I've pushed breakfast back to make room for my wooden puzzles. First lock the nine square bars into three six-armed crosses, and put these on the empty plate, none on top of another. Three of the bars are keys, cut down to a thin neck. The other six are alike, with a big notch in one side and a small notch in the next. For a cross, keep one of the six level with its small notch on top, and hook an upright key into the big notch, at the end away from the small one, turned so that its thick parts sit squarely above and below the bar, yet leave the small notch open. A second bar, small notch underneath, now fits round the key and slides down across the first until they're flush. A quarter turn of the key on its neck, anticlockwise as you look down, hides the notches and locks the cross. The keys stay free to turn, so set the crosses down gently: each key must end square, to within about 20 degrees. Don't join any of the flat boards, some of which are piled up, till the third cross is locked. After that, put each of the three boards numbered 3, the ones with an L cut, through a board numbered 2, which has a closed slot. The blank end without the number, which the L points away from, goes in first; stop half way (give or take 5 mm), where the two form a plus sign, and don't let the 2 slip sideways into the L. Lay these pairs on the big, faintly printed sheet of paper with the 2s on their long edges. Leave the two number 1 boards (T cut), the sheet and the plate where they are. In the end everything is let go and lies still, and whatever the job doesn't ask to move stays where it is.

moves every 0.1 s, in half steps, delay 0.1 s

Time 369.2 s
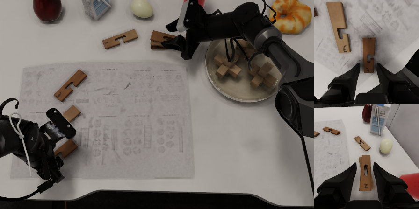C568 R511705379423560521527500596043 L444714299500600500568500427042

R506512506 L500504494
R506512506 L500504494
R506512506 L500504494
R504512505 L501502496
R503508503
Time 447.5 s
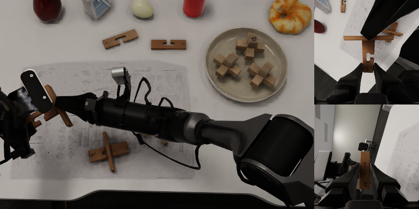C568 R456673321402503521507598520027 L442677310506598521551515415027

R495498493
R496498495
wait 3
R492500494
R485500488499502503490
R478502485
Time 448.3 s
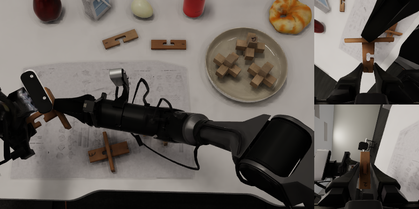C568 R455674320402503521507598519027 L442678310506598521551515415027

R478502485
R478500487
R481500490
R483500489
R483500489
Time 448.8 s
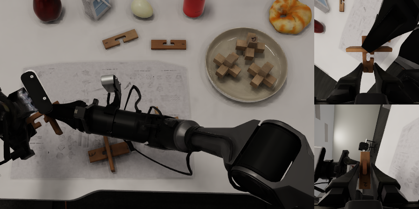C568 R451675317402502521506598519027 L442678310506598521551515415027

R488500491
R490500491
R491500493
R493500492
R495498493
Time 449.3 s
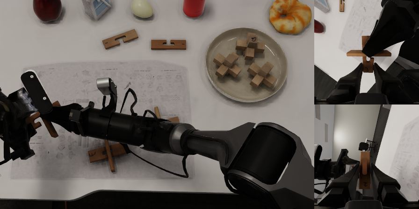C568 R449675316402502522506598518027 L442678310506598521551515415027

R496498495
R496498495
R496498495
R499498496
R499498496
R499498496
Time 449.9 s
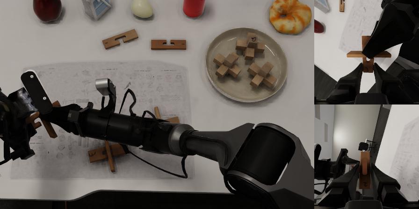C568 R449675316402502522506598519027 L442678310506598521551515415027

hold
hold
R496500495
R495500493
R496500495
R496500495
R496500495
R499498496
R499498496
R499500496
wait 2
R497500497
R497500497
R497500497
hold
R499498498500500500514
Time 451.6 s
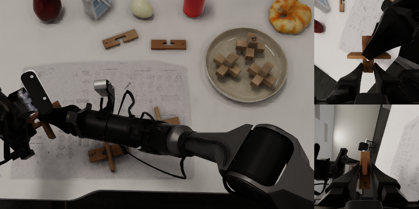C568 R448675316402502522507598519027 L442678310506598521551515415027

R499500498500500500513
R500500500500500500508
R507502513
R509504518 L499502496
R508502516 L499502496
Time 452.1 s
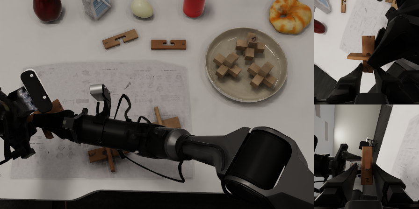C568 R447675313402501520505598519038 L442677310506597522551516416027

R509504514501504497505 L499502496
R512502509501502497505 L501502496
R538504499
R565504492
R556504491
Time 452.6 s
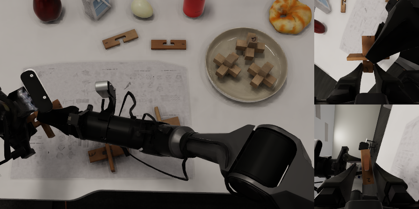C568 R452675314402502521507598519043 L442677310506597522551516416027

R559500504499506498500 L494530494496490501490
R566498517497510497500 L488556490494478500490
R568498523497510497500 L486568490492474501490
R565496540497514497500 L487572492490474501490
R563496552497516497500 L485572493488476502490
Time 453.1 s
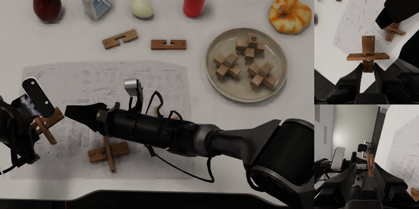C568 R465674318404504527509598518043 L440687307504599516560511421027

R561496557497516497500 L486574490486476503490
R558496562497518499500 L488572491482480504490
R557498565497518499500 L491568493480486503490
R554500563497518499500 L491566493478488504490
R555500565497518499500 L494556496486492503490
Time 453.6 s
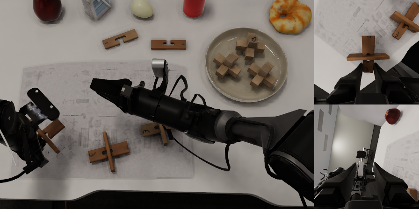C568 R477671332408504540511598517043 L439702305500600501569501428027

R555500565497518499500 L496548499494496502490
R555498565497516499500 L496540501
R553496566497516499500 L496532501
R554492568498518501500 L496526501
R553492566500518500500 L496522501
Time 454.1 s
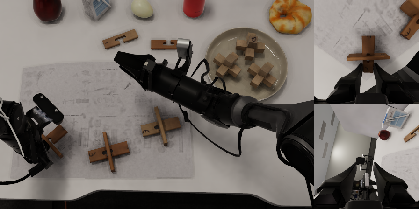C568 R488670347414504551513598515043 L438709305500600498570499429027

R555492565500518500500 L497516499
R557492565500516500500 L497514499
R553494560500516500500 L497512499
R536498542498512501500 L497508499
R530502532497510499500 L497506499
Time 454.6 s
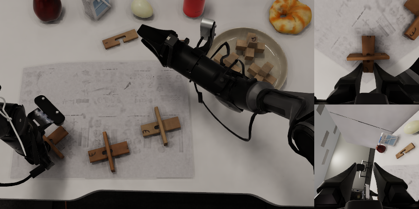C568 R499667359420501560514598516043 L438711305500600499570499429027

R529504528497508499500 L497504497
R531504527497508499500 L497504497
R528504524497508499500 L497504497
R522506520496506499500 L497504499
R516506515
